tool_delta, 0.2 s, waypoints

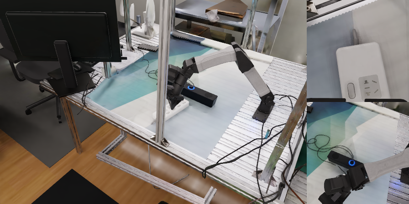R 102 866 1001, -41 87 -26, -53 1 85, 0. Camera 914, 0 64 77, 100 0 0

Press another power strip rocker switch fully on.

R480495515503495502500
